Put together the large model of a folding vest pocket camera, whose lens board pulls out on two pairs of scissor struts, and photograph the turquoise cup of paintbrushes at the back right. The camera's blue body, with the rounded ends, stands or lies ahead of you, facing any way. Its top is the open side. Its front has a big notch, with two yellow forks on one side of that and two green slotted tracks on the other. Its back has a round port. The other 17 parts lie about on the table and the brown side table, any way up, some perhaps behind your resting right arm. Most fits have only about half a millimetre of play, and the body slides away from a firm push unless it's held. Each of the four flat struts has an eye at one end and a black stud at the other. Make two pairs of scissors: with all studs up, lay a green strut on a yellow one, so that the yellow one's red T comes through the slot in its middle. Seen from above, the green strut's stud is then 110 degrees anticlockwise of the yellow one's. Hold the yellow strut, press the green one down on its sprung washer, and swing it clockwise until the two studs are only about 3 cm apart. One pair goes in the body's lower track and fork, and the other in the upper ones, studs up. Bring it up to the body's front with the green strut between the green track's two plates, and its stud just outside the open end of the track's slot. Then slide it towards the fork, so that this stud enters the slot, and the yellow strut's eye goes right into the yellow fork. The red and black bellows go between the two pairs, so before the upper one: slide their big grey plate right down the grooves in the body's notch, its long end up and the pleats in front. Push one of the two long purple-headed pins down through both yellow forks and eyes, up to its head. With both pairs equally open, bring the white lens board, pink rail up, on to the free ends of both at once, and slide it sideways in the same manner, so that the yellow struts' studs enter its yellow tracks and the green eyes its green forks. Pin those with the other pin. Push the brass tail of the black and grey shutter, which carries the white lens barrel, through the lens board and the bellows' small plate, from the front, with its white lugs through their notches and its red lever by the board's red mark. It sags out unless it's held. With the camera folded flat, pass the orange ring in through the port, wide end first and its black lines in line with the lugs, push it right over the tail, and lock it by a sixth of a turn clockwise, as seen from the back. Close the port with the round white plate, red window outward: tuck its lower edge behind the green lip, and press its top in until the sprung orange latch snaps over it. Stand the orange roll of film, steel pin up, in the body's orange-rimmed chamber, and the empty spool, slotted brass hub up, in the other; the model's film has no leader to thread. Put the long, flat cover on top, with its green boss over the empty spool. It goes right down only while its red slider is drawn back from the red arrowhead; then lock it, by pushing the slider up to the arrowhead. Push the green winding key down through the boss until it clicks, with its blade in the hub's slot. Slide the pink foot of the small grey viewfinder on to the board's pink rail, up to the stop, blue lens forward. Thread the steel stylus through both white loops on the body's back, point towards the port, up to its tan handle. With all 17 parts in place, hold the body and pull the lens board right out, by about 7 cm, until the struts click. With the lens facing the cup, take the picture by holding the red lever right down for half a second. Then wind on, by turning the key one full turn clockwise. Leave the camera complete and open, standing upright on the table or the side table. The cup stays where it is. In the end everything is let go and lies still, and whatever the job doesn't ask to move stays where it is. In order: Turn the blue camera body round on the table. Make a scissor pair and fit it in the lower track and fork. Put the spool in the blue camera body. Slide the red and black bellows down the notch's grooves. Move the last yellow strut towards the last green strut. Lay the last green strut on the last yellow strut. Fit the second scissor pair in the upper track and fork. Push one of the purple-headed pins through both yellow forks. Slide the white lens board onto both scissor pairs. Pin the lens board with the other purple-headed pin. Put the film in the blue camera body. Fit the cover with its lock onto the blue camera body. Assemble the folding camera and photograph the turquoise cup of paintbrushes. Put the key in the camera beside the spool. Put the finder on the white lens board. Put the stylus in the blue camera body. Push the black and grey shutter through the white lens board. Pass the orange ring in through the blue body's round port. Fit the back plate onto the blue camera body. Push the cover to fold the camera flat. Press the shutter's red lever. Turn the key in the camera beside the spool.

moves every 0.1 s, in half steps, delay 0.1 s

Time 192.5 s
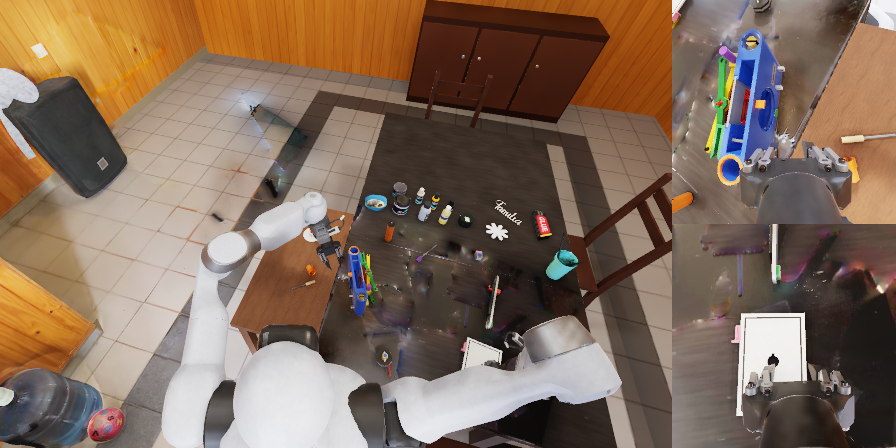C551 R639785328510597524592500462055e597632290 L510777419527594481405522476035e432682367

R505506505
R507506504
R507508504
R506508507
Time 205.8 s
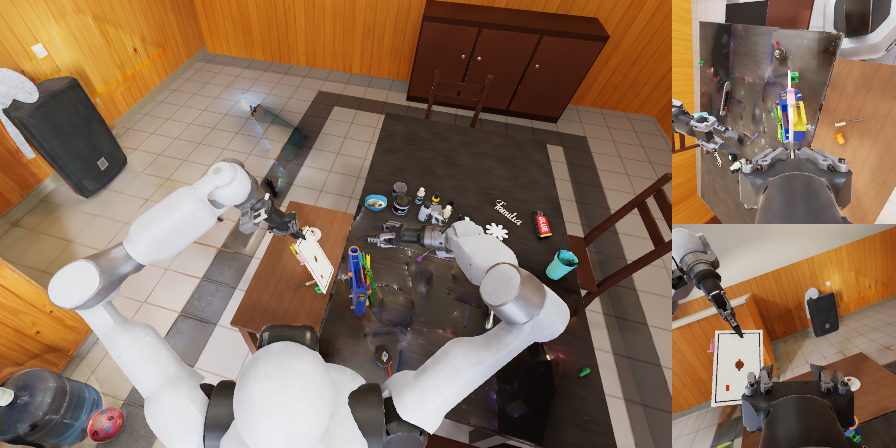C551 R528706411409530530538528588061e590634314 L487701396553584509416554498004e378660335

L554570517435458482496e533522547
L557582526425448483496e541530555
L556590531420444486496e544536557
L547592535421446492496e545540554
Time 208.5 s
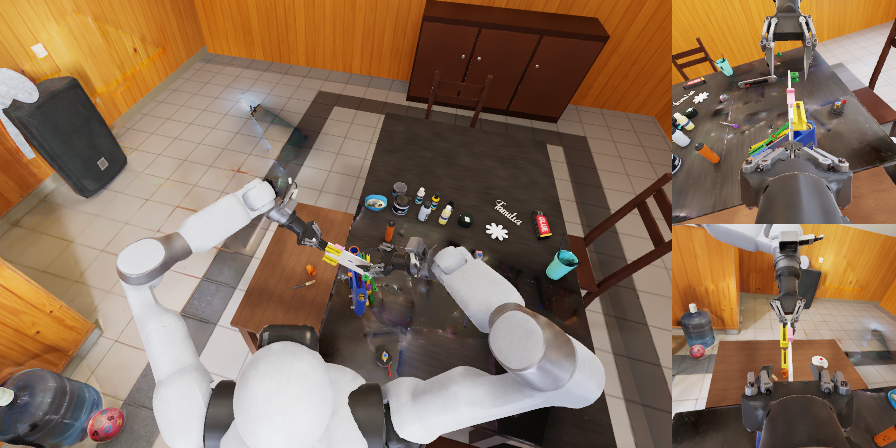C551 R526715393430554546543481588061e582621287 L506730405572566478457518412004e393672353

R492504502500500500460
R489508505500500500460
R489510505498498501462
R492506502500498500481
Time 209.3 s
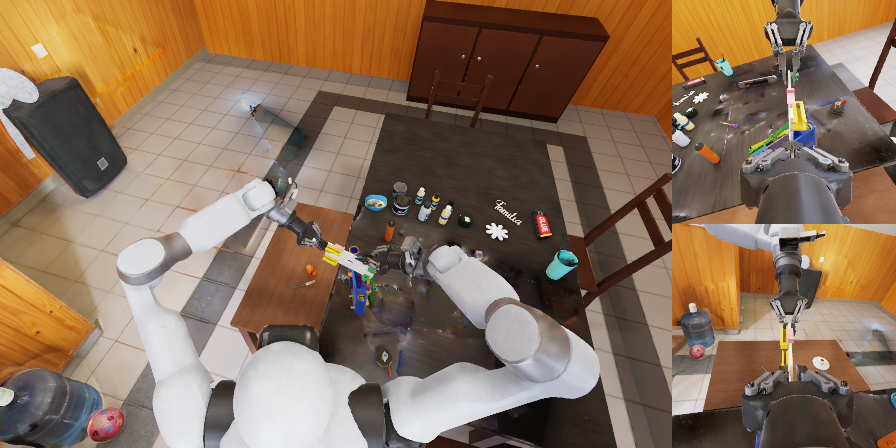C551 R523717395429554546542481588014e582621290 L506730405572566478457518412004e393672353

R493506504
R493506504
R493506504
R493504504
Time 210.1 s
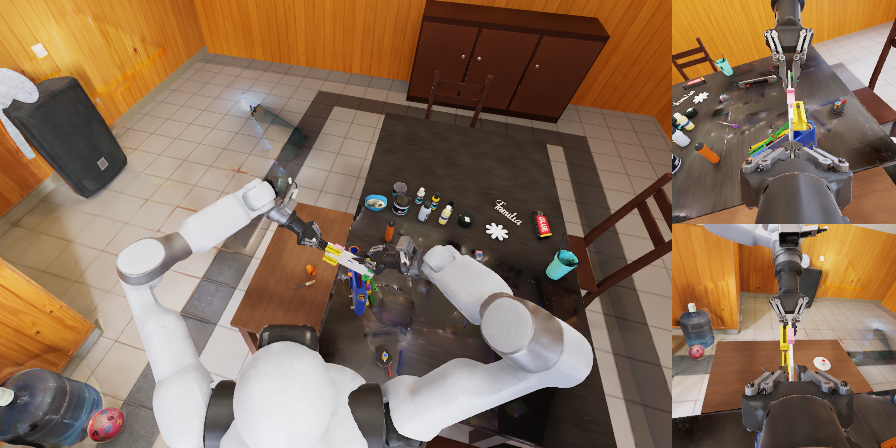C551 R521719396430554546542481588014e582621293 L506730405572566478457518412004e393672353

R495504503
R496502501
hold
hold
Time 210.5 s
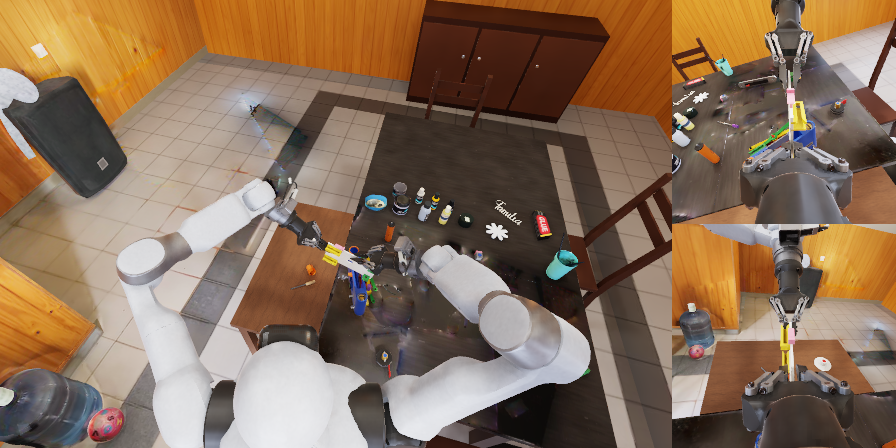C551 R520720397429554545542481589014e581621294 L506730405572566478457518412004e393672353

hold
R498500501500500500487
R496500501500500500487
R498500501500500500494
hold
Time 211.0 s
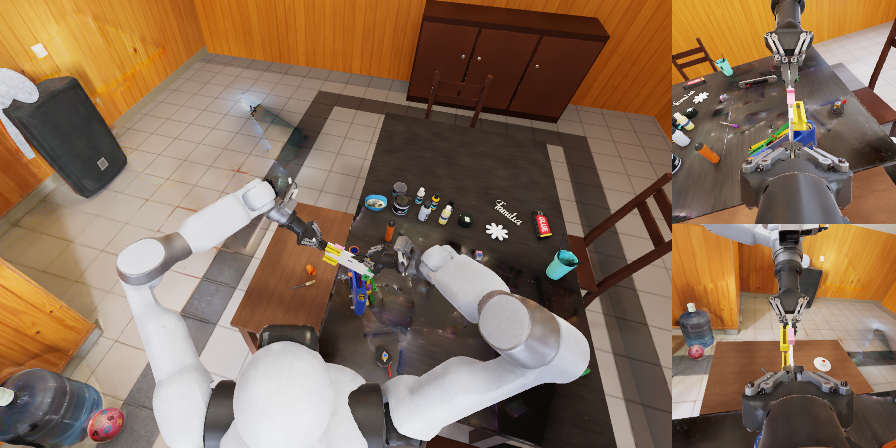C551 R520720397430554546542481588004e581621294 L506730405572566478457518412004e393672353

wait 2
L500498500500500500514
L496498501500500500514
L496498501500500500512
hold
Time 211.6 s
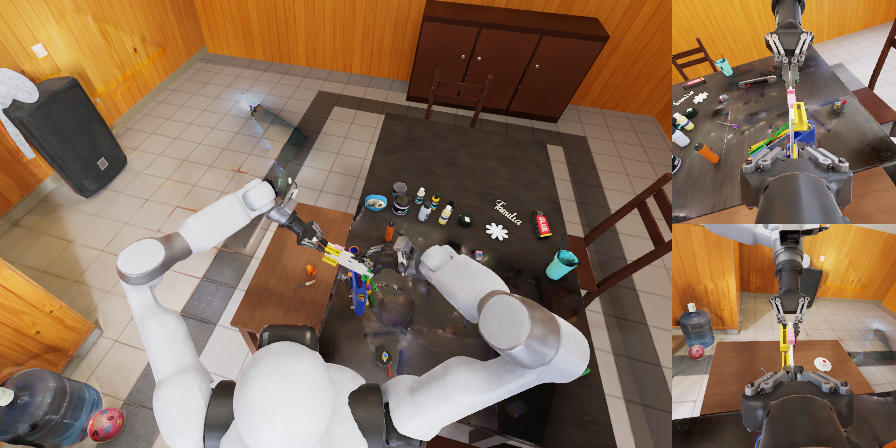C551 R520720397429554545542481589004e581621294 L506730405572566478457517412016e392672352

L470474510
L443448519
L458456521
L487482512
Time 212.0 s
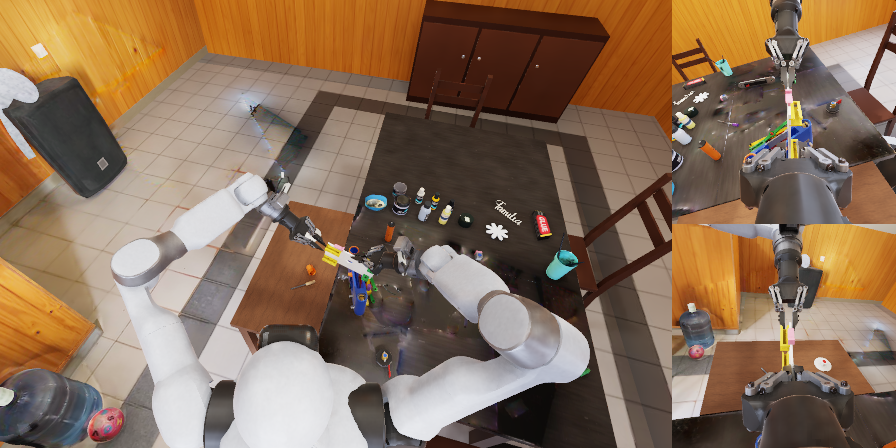C551 R520720397429554545542481589004e581621294 L499724406572566477457517412016e391671351

hold
hold
R503504512501506502497e502502506
R515510540500522508497e499504521
R533526570496542516497e494506539
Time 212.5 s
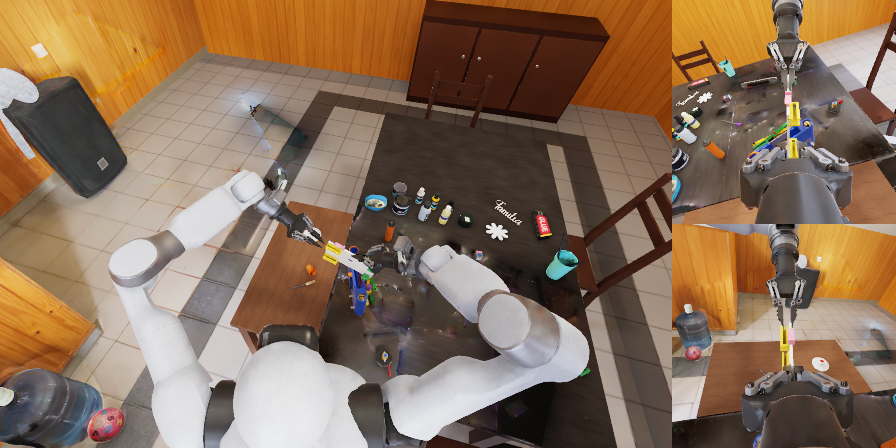C551 R521720400431553549547481586004e581621296 L499723407572566478457518411016e391670350

R560548586492558517497e491508552
R590570584489568513497e489510559
R612586565486572510497e489514559
R618594541485566506497e490514556
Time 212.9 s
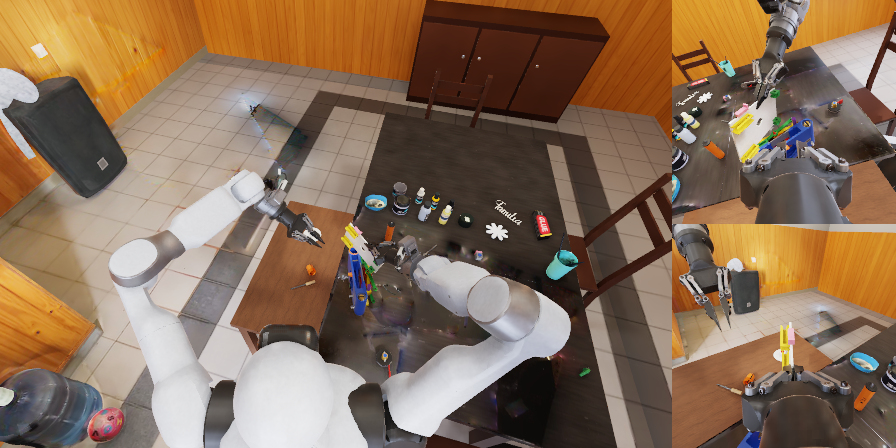C551 R536730417453549573581492558004e579623305 L499723407572566478457518412016e391670351

R602584517486554502497e491514546
R566556501489534499497e495508528
R524524496496512499497e497504511
R506506498
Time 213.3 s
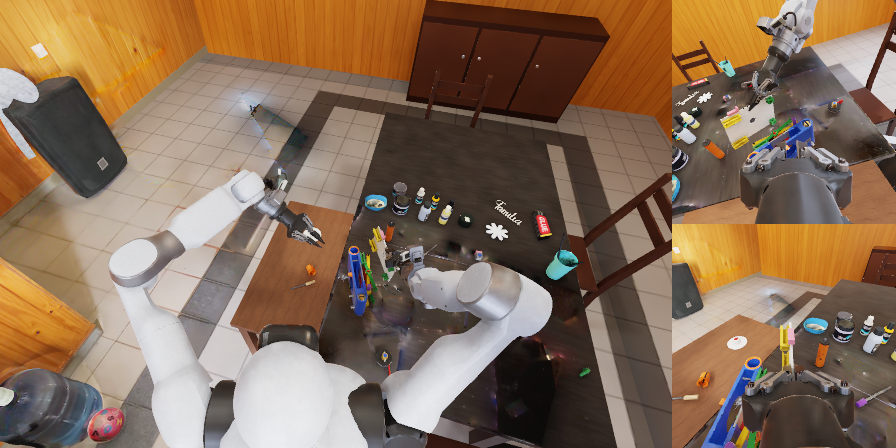C551 R554744421478555580596497529004e578625313 L499723407572566478457518412016e391670351

hold
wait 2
R497528490494506500497e493504514
R490590461479520499497e480514549
R482642422464530497497e469524572
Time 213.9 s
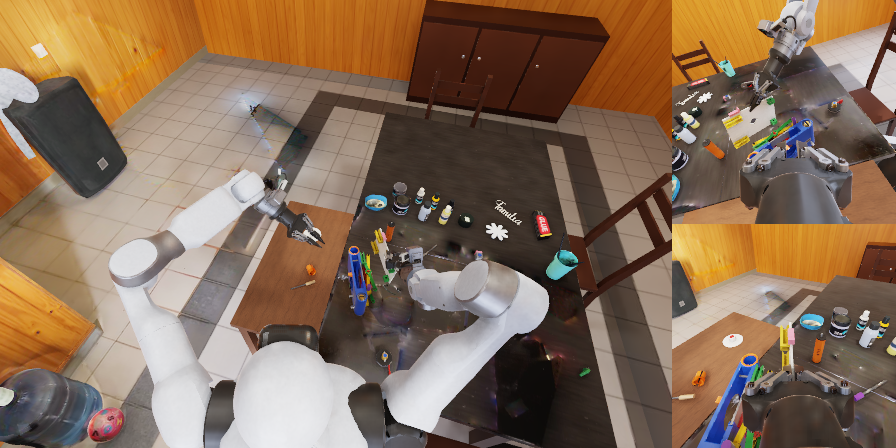C551 R555748420482558580597497523004e577626315 L499723407572566478457518412016e391670351

R478626415466522497497e473524563
R483560453483508498497e487512530
R493514489
hold
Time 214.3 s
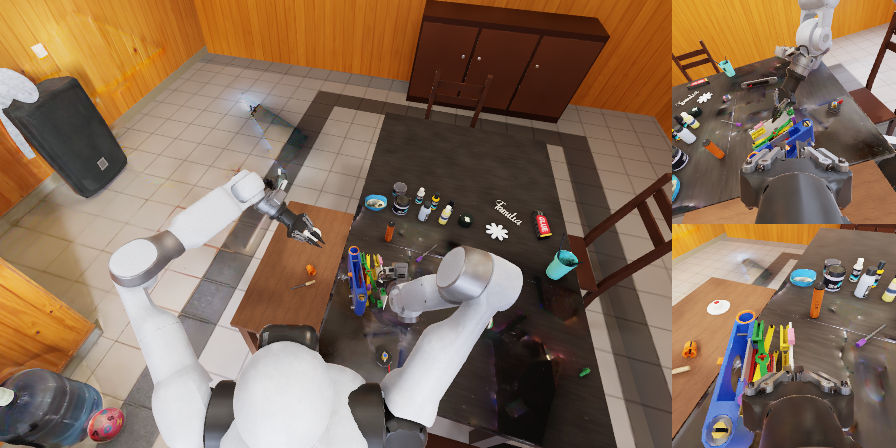C551 R553766409493571570599499511004e573629325 L499723407572566478457518412016e391670351

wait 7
R498502499
R495504497
R493506498e527512499
R493508498e534516497
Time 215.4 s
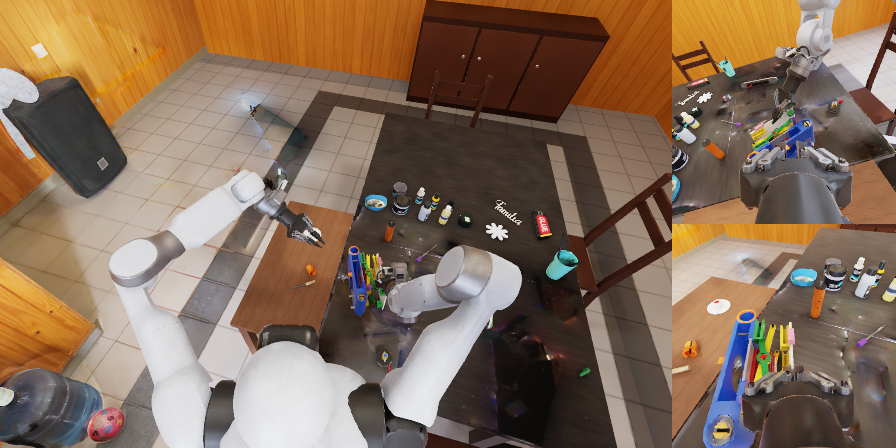C551 R552767409494571570599498511004e573630325 L499723407572566478457518412016e391670351

R491506496
R493504496
R495502497
Re523510494
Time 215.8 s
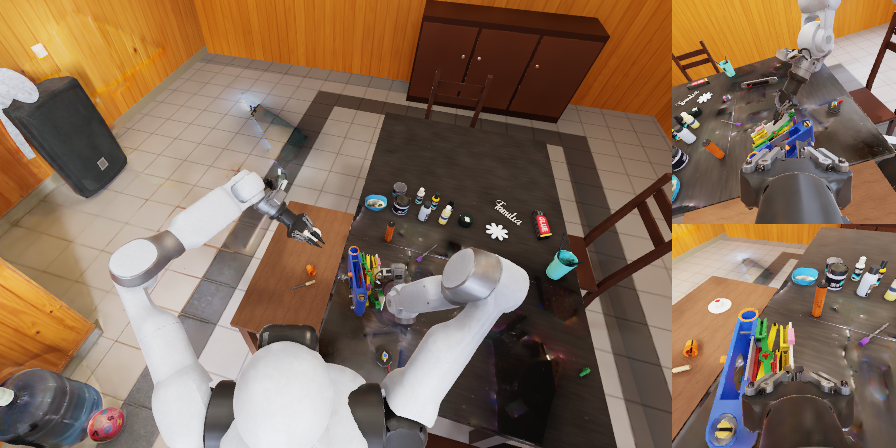C551 R551768409493571570599498511004e577631325 L499723407572566478457518412016e391670351

Re529510492
hold
hold
R496500499
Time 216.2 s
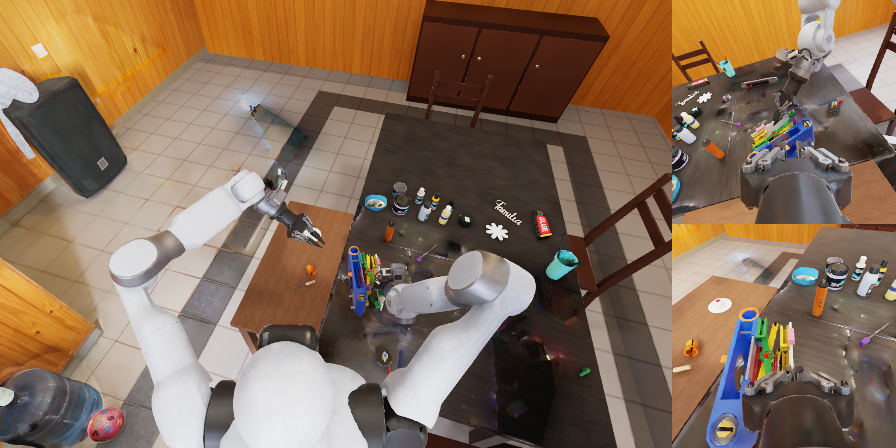C551 R551768409493571570599498511004e580633324 L499723407572566478457518412016e391670351

R493500498
R489500499e520510497
R489500499e522512496
R489500499
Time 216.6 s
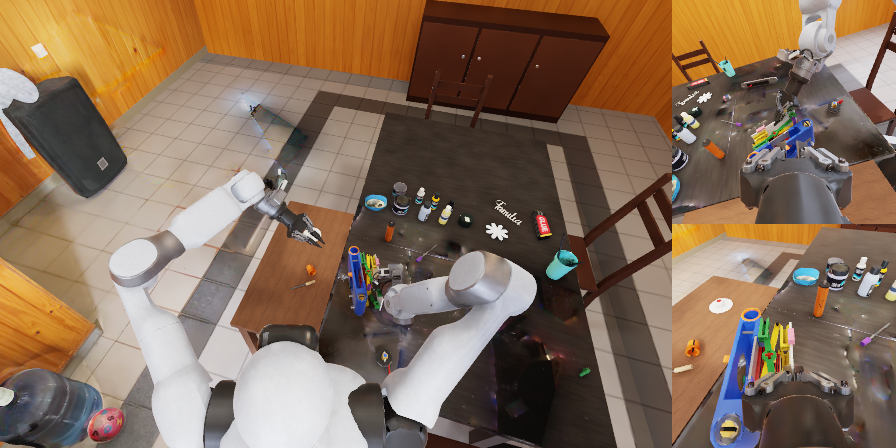C551 R550768408494571570599498511004e580633325 L499723407572566478457518412016e391670351

R489502499
R489502499
R489500499
R489500499e516508498
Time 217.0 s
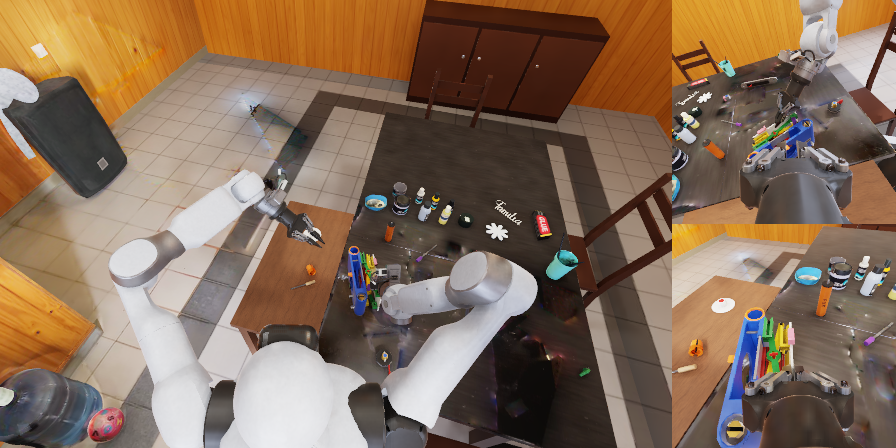C551 R548768408493571570599498511004e581634325 L499723407572566478457518412016e391670351

R494500500e520510497
hold
R499500504
R500500508
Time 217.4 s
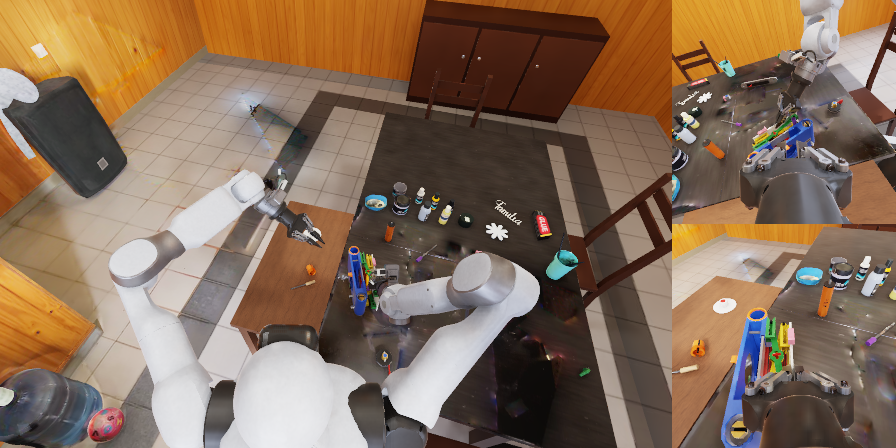C551 R547768408493571570599499511004e583635325 L499723407572566478457518412016e391670351

R501500510
R501500512
R499500513e516512500
R499500513e518512499
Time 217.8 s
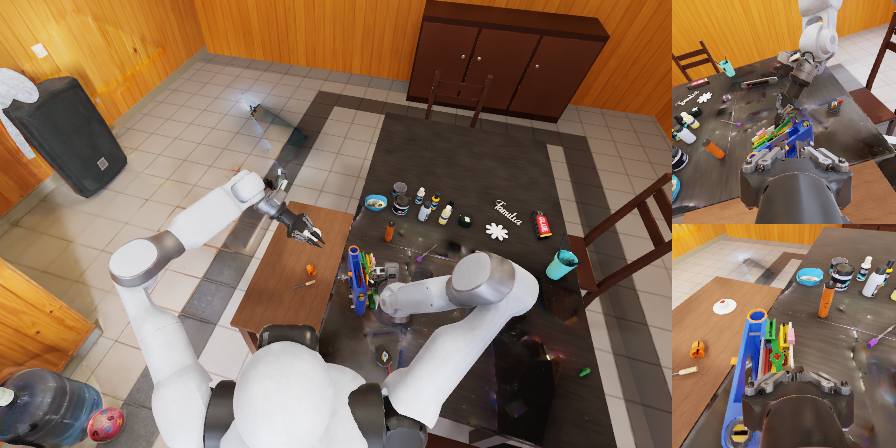C551 R546768410493571570599498511004e583635325 L499723407572566478457518412016e391670351

R501500510
R501500510
R501500512
R503500510
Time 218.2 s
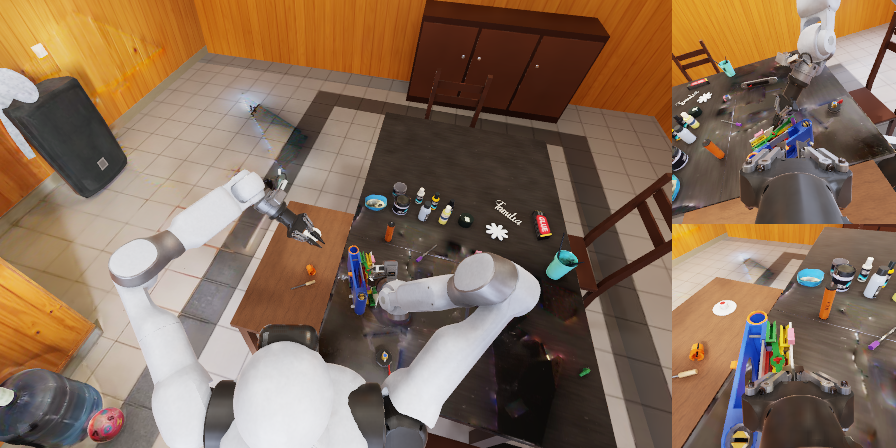C551 R546768412493571570599499511004e584636326 L499723407572566478457518412016e391670351

R503500505
R503500503
R503500503
hold
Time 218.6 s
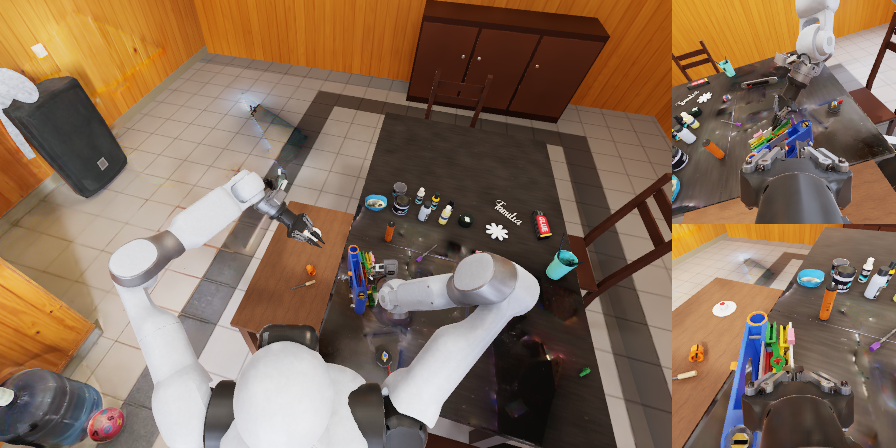C551 R546768412493571570599499511004e584637326 L499723407572566478457518412016e391670351

hold
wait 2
R501500504500498500497
R500500508
R500500508
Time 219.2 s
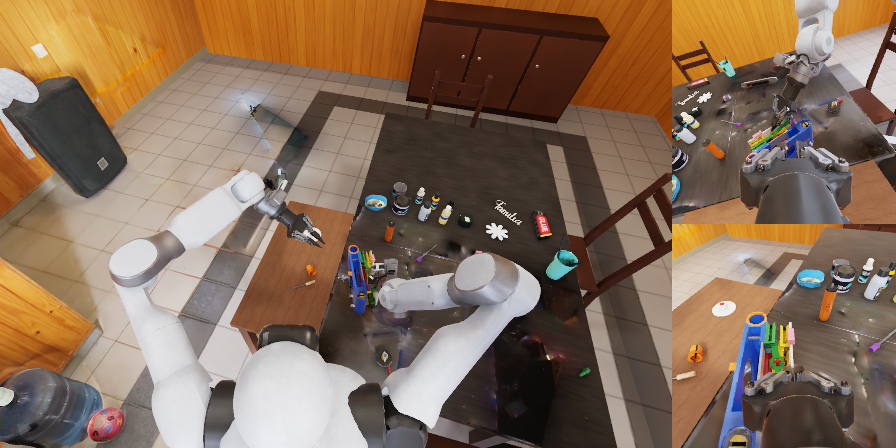C551 R546768413493571570599498512004e585637326 L499723407572566478457518412016e391670351

R499500504
hold
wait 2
R498500499500498500514
R499500498500500500507
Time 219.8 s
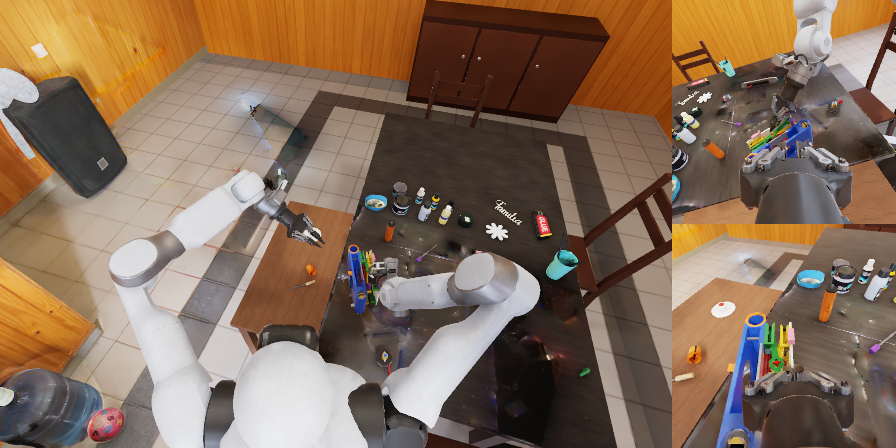C551 R546768414493571570599498512005e585637326 L499723407572566478457518412016e391670351

hold
hold
R502466475
R506434451
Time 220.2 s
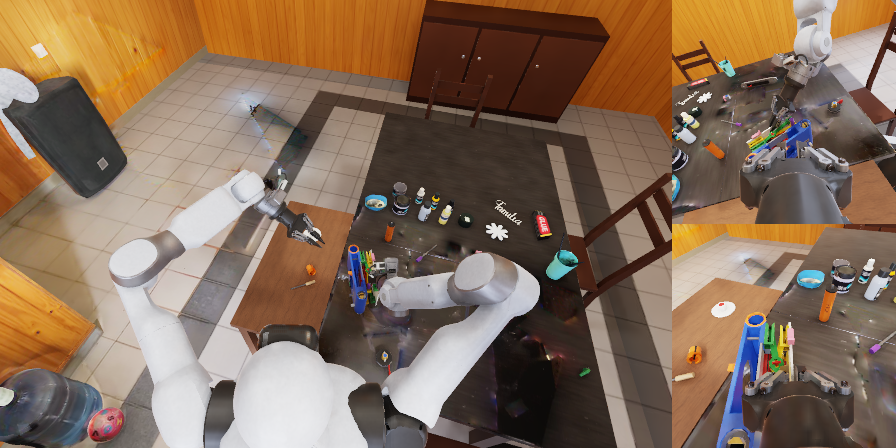C551 R547767413493571570599498512011e585636324 L499723407572566478457518412016e391670351

R503408464
R500402484
R498434501e515484438
R498478501e515502479
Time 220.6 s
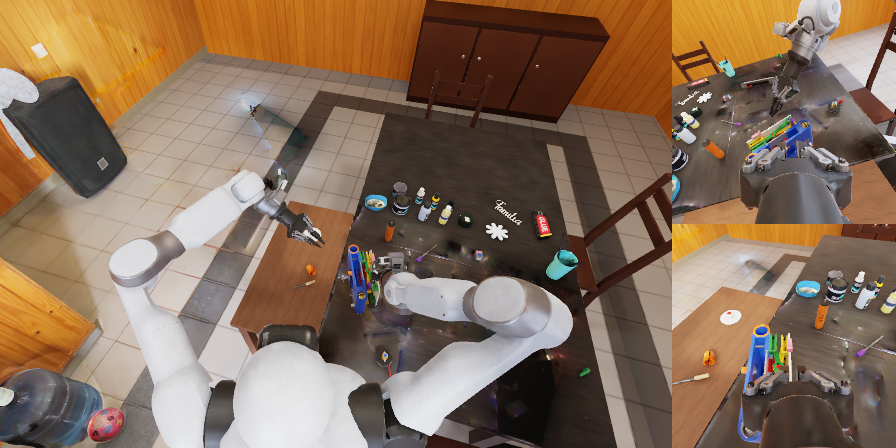C551 R547751408493571570599498512011e586628308 L499723407572566478457518412016e391670351

hold
hold
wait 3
R503500503502498499500e501500502
R507496519505496497500e496500507
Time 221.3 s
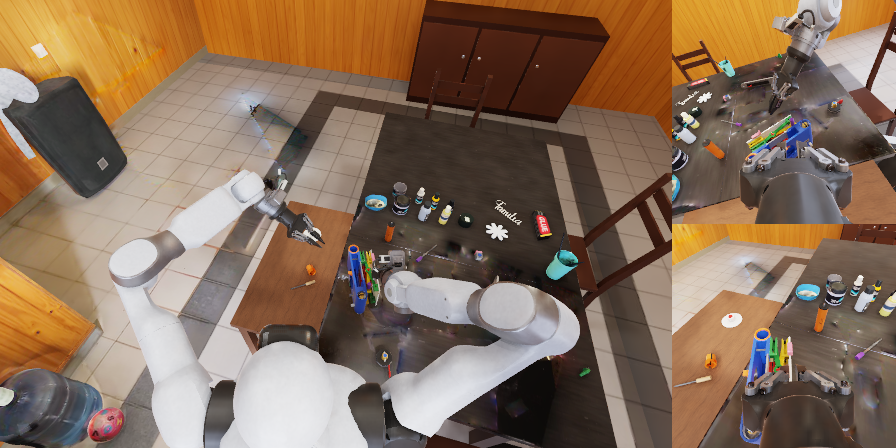C551 R547749408492571570599498513011e587628306 L499723407572566478457518412016e391670351

R516492537509494494500e492500517
R524488558511490489500e486500526
R532486572515486486500e482502534
R535486584518482481500e478504541
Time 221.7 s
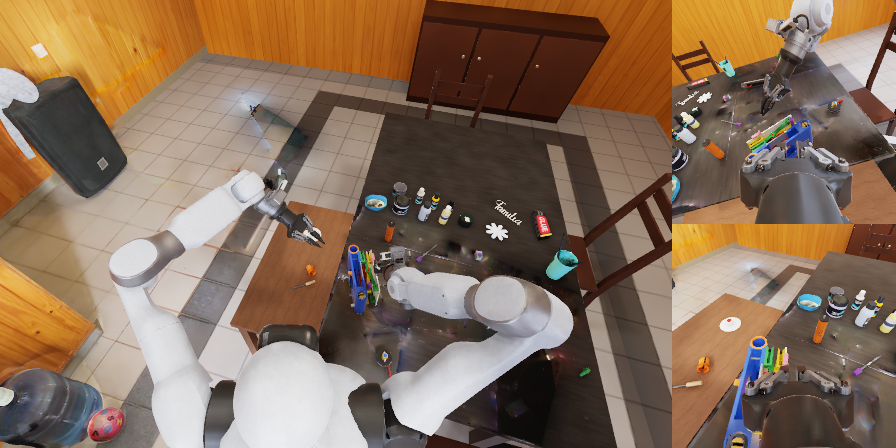C551 R549748416491566574598491519011e586628310 L499723407572566478457518412016e391670351

R536488590519478476500e475506548
R535492592518472475500e471510553
R534496588515466471500e469512556
R532506583512462466500e466516561
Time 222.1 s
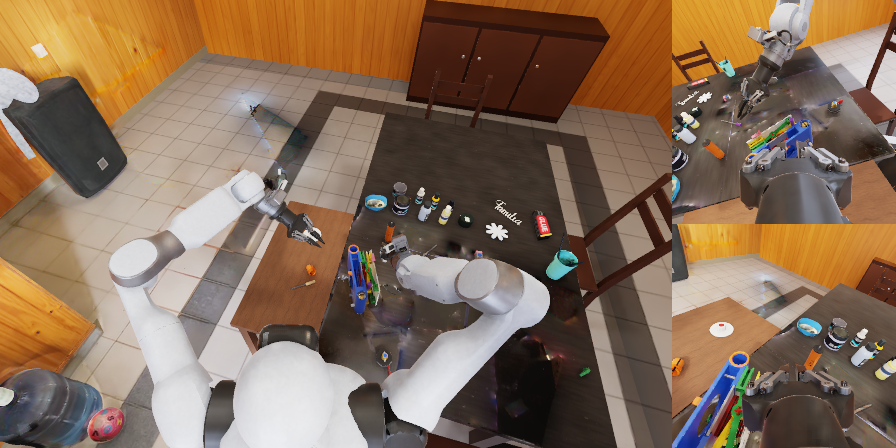C551 R554746433486559580589472536011e581630319 L499723407572566478457518412016e391670351

R528516575510456460500e463522564
R527532563505452457500e462528566
R528546551500450454500e462532566
R528556536494446452500e459536565
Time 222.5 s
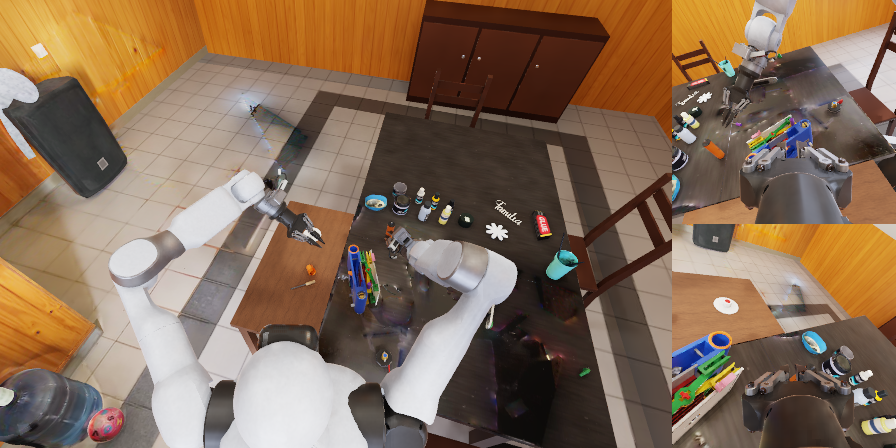C551 R558751445476560576561448560011e574635332 L499723407572566478457518412016e391670351

R533566522489444451500e459540563
R544572511485444450500e460544560
R553578498480446447500e461548558
R562574494477448446500e460548554
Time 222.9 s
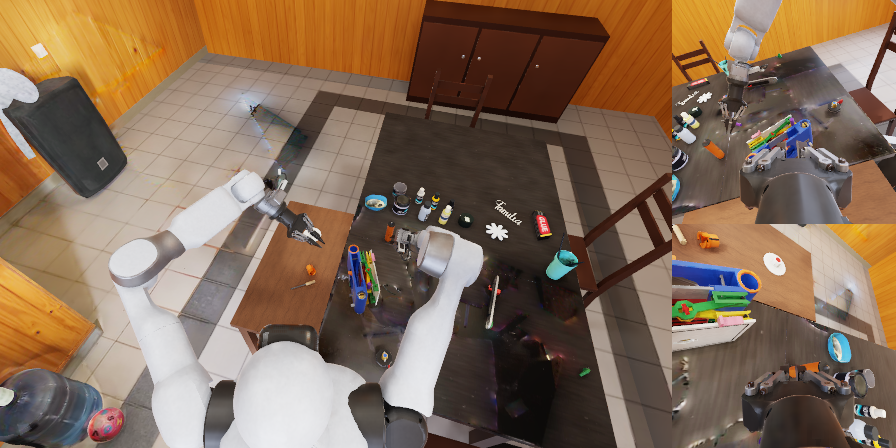C551 R564767447472577557510443581011e566643344 L499723407572566478457518412016e391670351

R569566488476450448500e461550550
R577556486475454451500e464548543
R579544487475458451500e467546538
R577532492478462454500e469544533
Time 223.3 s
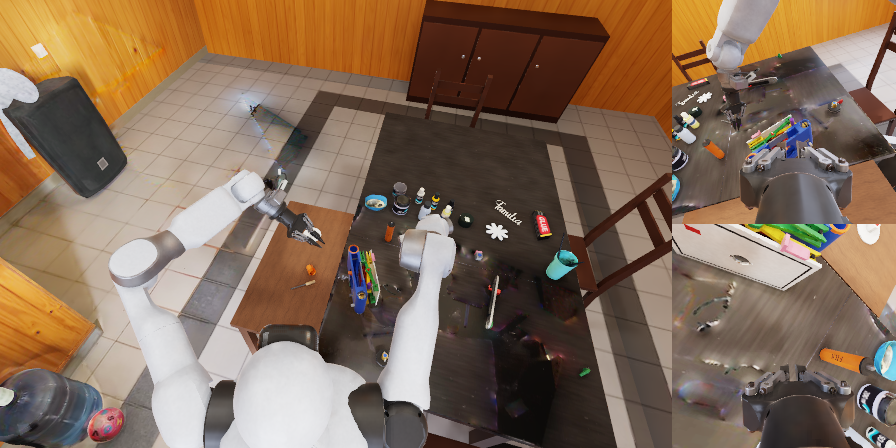C551 R580782442491595531457468585011e558654354 L499723407572566478457518412016e391670351

R569520496479468460500e472540526
R563510496482474463500e477534523
R552502501486480471500e479528516
R536500503489486480500e485522512
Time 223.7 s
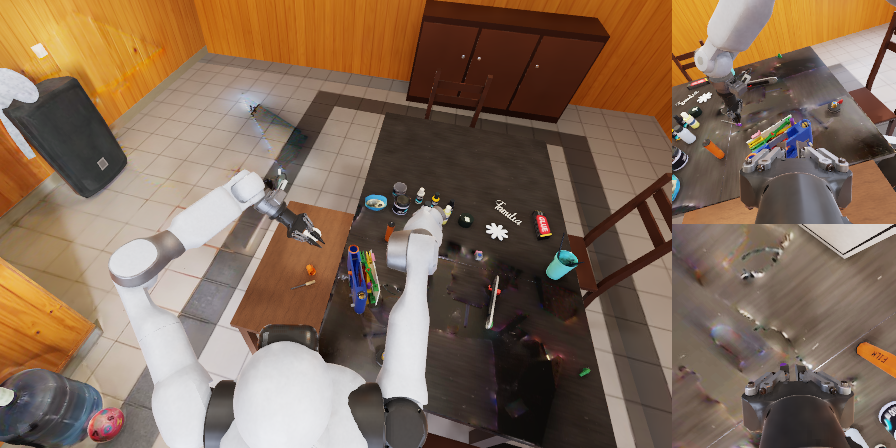C551 R592786440509598519438491578011e554660359 L499723407572566478457518412016e391670351

R523498502494492487500e492514508
R509496504498496494500e496504501
R501496502
hold
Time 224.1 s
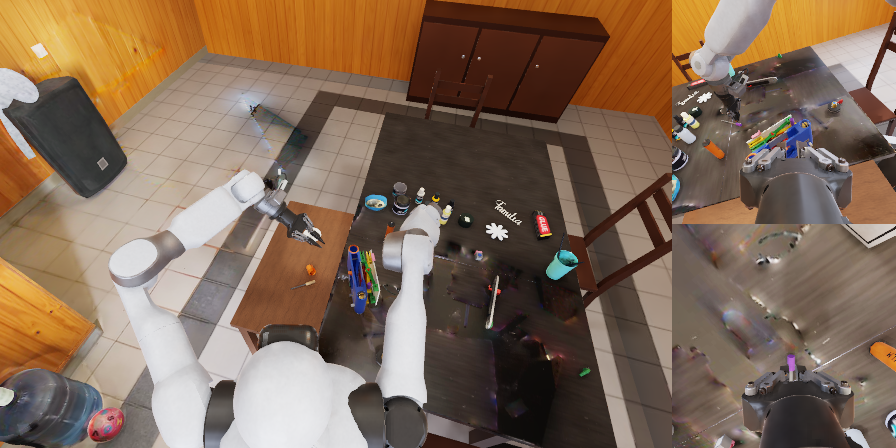C551 R596786440515598515433499575011e552663360 L499723407572566478457518412016e391670351

hold
hold
R502504501500500500515
R503510503500500500515
R503514503500500500511
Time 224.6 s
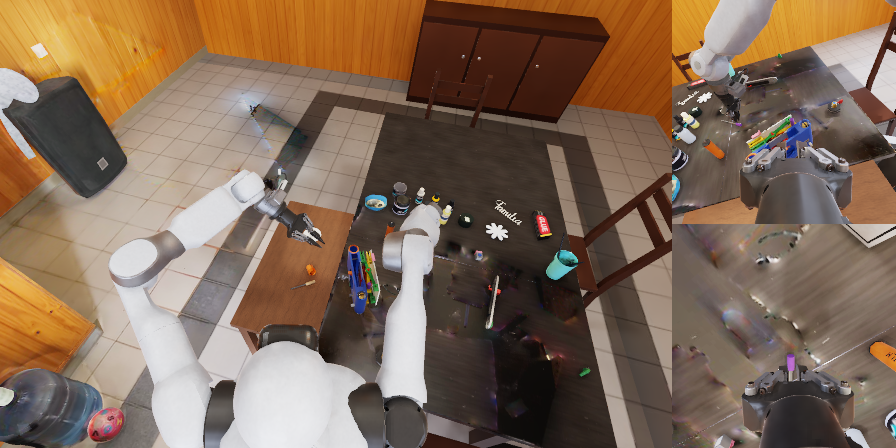C551 R596786440515598515433499575018e553663360 L499723407572566478457518412016e391670351

R503512503e542502493
R503510503e551498491
R495506505
R494506508
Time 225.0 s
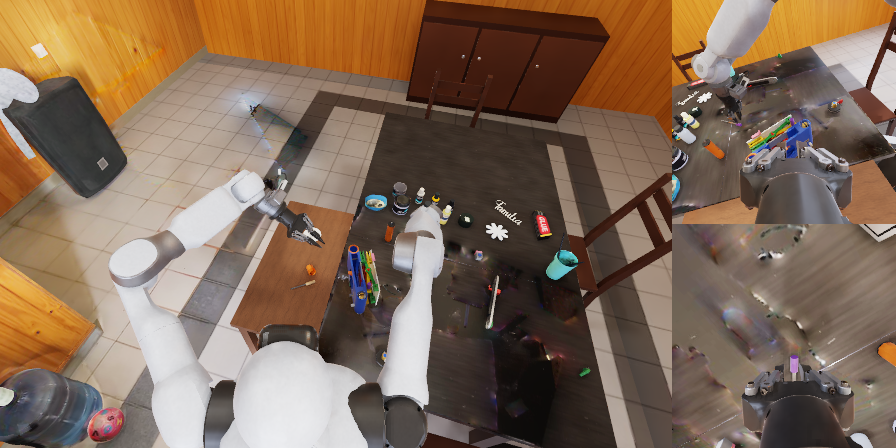C551 R597789440516598515433499575025e559664360 L499723407572566478457518412016e391670351

R502506506e531506494
R503510503e539506492
R497508505
R495508505
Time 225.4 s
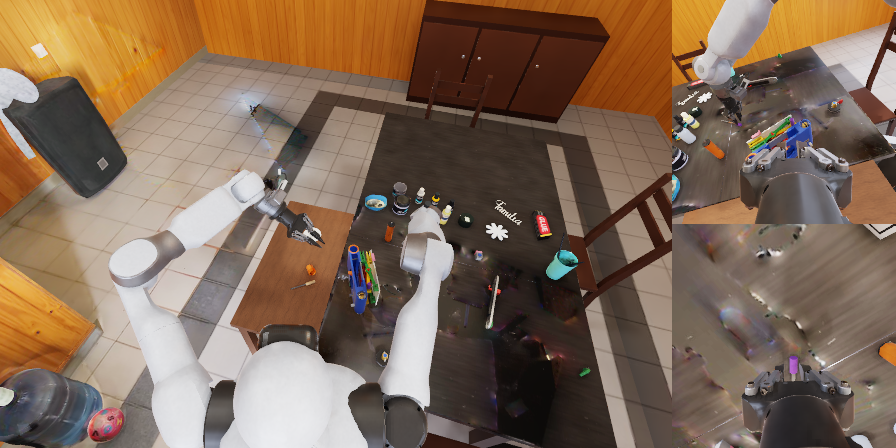C551 R597790440516598515433499575025e563665359 L499723407572566478457518412016e391670351

R501508504
R503510503e530510494
R503510503e533510493
R499510504
